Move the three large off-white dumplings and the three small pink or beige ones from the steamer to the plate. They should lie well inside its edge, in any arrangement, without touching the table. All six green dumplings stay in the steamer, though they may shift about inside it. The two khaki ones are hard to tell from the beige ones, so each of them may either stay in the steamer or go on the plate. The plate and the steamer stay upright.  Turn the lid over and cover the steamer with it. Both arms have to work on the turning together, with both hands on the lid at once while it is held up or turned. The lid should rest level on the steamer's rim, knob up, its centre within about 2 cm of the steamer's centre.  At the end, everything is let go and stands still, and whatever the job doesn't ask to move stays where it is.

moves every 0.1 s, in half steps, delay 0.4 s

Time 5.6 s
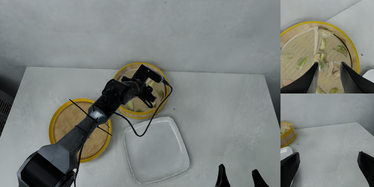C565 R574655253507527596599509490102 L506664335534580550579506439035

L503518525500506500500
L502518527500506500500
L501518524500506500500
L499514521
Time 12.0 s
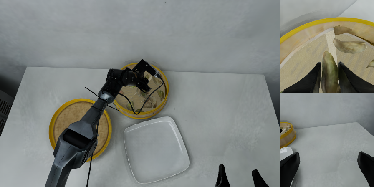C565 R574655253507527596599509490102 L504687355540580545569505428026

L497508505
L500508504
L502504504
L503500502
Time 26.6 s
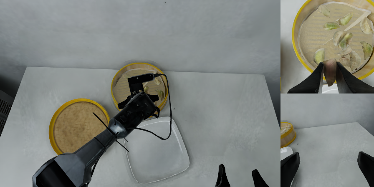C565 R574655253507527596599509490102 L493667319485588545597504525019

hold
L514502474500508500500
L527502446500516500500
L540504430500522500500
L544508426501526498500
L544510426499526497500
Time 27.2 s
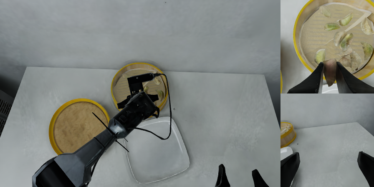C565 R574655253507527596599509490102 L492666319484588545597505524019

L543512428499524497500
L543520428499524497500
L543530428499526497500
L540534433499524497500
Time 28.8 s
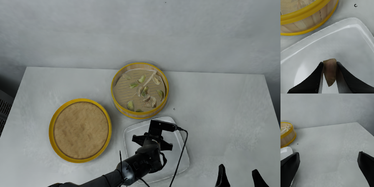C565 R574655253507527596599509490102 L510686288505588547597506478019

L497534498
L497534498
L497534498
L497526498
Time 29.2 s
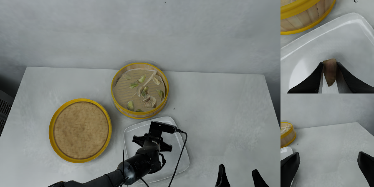C565 R574655253507527596599509490102 L511690288507588547597505476019

L497522498
L495518497
L495518497
L495516497
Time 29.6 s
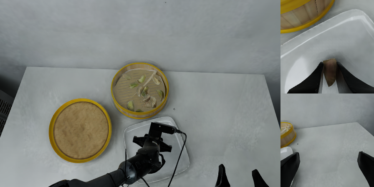C565 R574655253507527596599509490102 L511692288507588547597505476019

L497516498
L497514498
L497510498
L497504501
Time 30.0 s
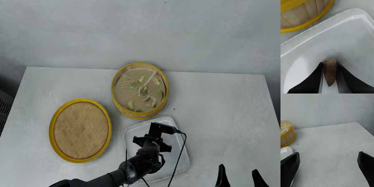C565 R574655253507527596599509490102 L510693288507588547597505476019

hold
hold
hold
R490458512490492496460 L502456504500500500514
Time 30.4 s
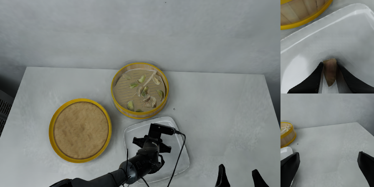C565 R574655253507527596599509490102 L510695287507588547597505476019

R477416525482482495460 L502414508502498501514
R470384547478476491460 L487380513503498499508
R469380561474474488461 L469368516
R471396576473474487474 L438382522499498497500
R469410587473474487490 L418398528
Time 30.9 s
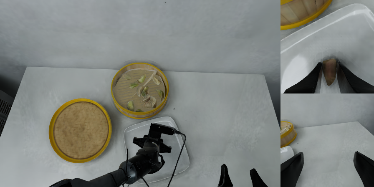C565 R573650255504532595599509493068 L511691288507588547597505476032

R469434587476474489500 L415422526499500497500
R470452581479478492500 L418444517
R473464575480482490500 L424456511499502497500
R481478552485488493500 L449470506
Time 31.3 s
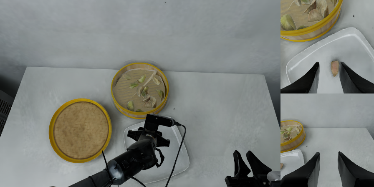C565 R569632264495543590600503504030 L505673291507588548597504477032

R480484554488490492500 L447470504502502497500
R475488562486488491500 L442468506
R471486576485486490500 L434462508505502496500
R479490555490490494500 L454468506505502496500
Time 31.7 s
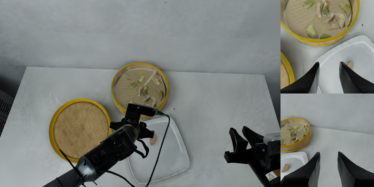C565 R564622278487553583599499516029 L492664295508587548597503477032

R477500554488492492500 L451470502506502494500
R472502563486490491500 L442470501508500495500
R466502576485488490500 L431468501508500495500
R476504553490490494500 L450474501508500495500
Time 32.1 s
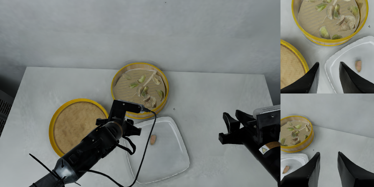C565 R560620288484560578597497522029 L482659296509587549597503477032

R474510552490490494500 L452474498509500496500
R467516560488490492500 L444474495509500496500
R459518571488486490500 L431470494512500496500
R472516551491490492500 L448476496509500496500
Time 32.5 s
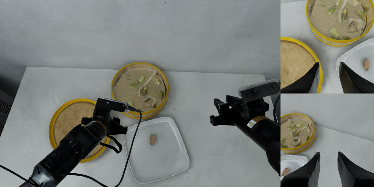C565 R556620299482566572596495528029 L471655297510585552597502478032

R472522548491490492500 L450478492511500498500
R466526554490488489500 L444476488513500499500
R458532563489486488500 L431474485515498498500
R469526545492490490500 L451478488513500499500
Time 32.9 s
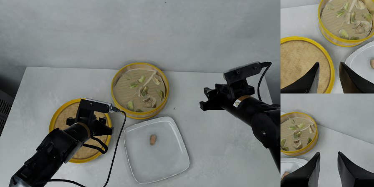C565 R551622309480571567594495534029 L461652296510583556598503479032

R469530542492490490500 L453480484513498501500
R466536547492490490500 L444480481515498502500
R457542556490488489500 L432478476519496503500
R470534540491490492500 L451482483515498502500
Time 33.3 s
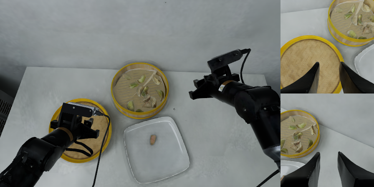C565 R545627318479576562592493539029 L451649294509579560598504480032

R469538537491490492500 L479486492510500499500
R464542539492490490500 L496490500
R457552546492490490500 L502492501
R468542532494492491500 L502492501
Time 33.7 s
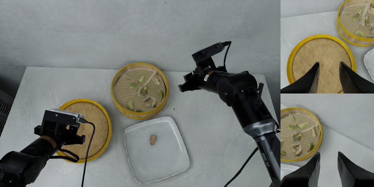C565 R539633326479580557590492544029 L441647291506575566598508482032

R470544528494492491500 L503492499
R467548533494492491500 L503492499
R461556539494490491500 L502494501
R469544526493492493500
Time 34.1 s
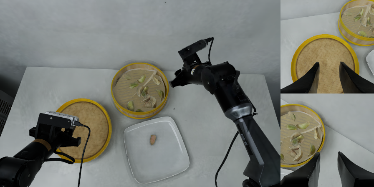C565 R533640333480583552587491548029 L439646290506573568598508482032

R471548524494492491500
R468552527495492492500
R466558531495492492500
R473550521495494492500
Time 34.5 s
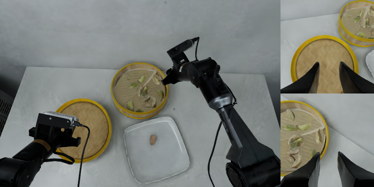C565 R527649339481586548585490552029 L439645290507573568598507482032

R479544518497496493500
R483536515499496494500
R485530516
R487526513
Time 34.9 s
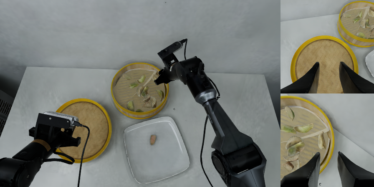C565 R522658344481588544583490555029 L439645290507572569598507482032

R491522511
R492516509
R492512509
R491512511501498498500
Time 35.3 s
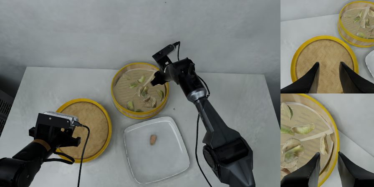C565 R519665346482589543582489557029 L439645290507572569598507482032

R491510511
R492512509
R495508504
R497504501
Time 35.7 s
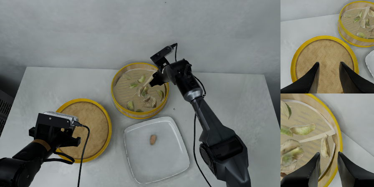C565 R518668347483589542581489557029 L439645290507572569598507482032

hold
hold
hold
R491520504510498488500
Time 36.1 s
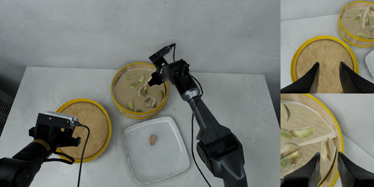C565 R517670349483589542581488557029 L439645290507572569598507482032

R483536508518496479500
R481534507517498480500
R487530509511498490500
R499528509507500497500
R506530509
R509532508
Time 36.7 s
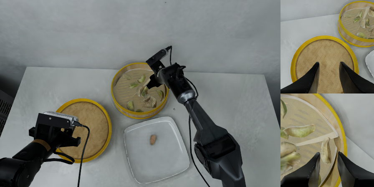C565 R516675349489588546579480558029 L439645290507572569598507482032

R510524506
R508520505
R508518505
R510518506
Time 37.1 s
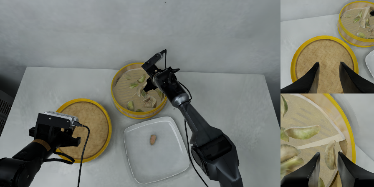C565 R513679349491587549577475559029 L439645290507572569598507482032

R508522505
R510524504
R510520504
R511518502
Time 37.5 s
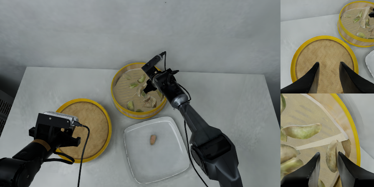C565 R513682349490586550577475559029 L439645290507572569598507482032

R511516502
R509514501
R509514501
R509512501
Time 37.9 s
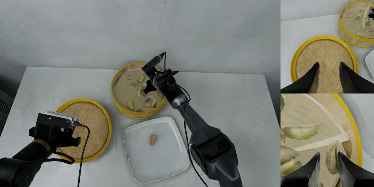C565 R513683350490586550577475558029 L439645290507572569598507482032

R507512500
R506508499
R503504499
hold
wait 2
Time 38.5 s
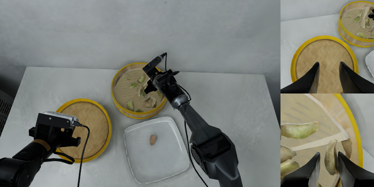C565 R515684350491586550578475558029 L439645290507572569598507482032

hold
R500498500500500500495
R498498499500500500495
R498498499500500500492
R498500499500500500492
R498500499500500500492
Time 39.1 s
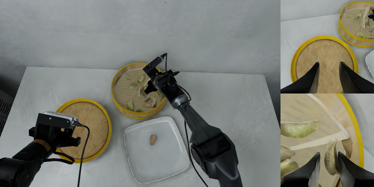C565 R515685350491586550578475558027 L439645290507572569598507482032

R498500499500500500492
R497500498499500502492
R497500498499500502495
R498500499500500500495
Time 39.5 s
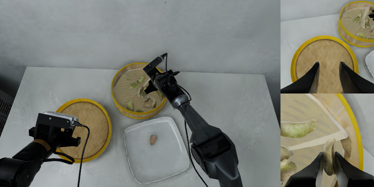C565 R515685350491586550578475558019 L439645290507572569598507482032

R498474499500500500506
R499448497
R501420491497500505500
R500394486495498511500
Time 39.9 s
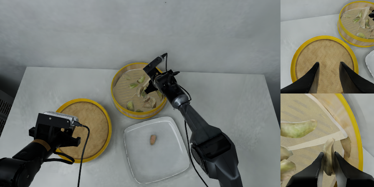C565 R515684350491586550578475557017 L439645290507572569598507482032

R488392464495496516500
R485402445494498517500
R480430431492498516500
R474456422493498515500
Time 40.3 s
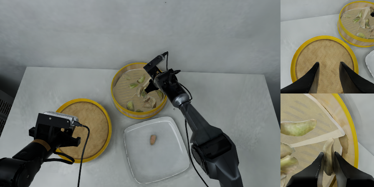C565 R515680348491588547579477557017 L439645290507572569598507482032

R475472439495498511500
R469476445497498512500
R468474449499500513500
R472474451499500513500
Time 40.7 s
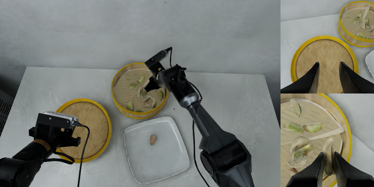C565 R513667340483589542580487558017 L439645290507572569598507482032

R479476470501500510500
R482478477501500510500
R483480478502500508500
R483480478502500508500
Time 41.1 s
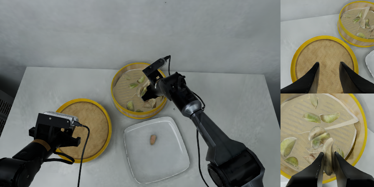C565 R509665328478590537580495559017 L439645290507572569598507482032

R484478480504500509500
R484478485505500508500
R487480487505500508500
R486480489503500507500
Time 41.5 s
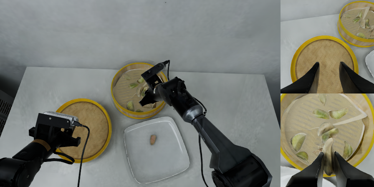C565 R507665324476591535581498559017 L439645290507572569598507482032

R489480488503500507500
R489480491503500507500
R492482495504500505500
R493482500504498505500
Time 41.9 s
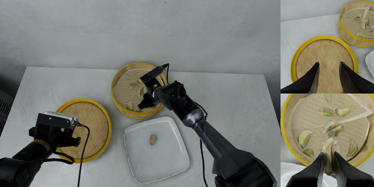C565 R506664320474590534581501559017 L439645290507572569598507482032

R493482503505498503500
R494482506505498503500
R497482505505500503500
R497482505505500503500
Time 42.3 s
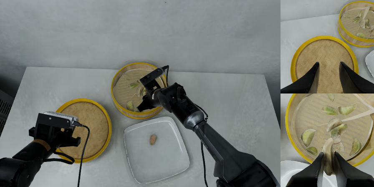C565 R505664318473590533581503559017 L439645290507572569598507482032

R497484505505500503500
R497488505
R498494503
hold
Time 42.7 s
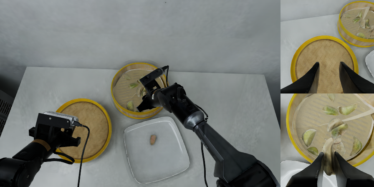C565 R505663318472590533581503559017 L439645290507572569598507482032

hold
hold
R492500471500498500500
R487500442
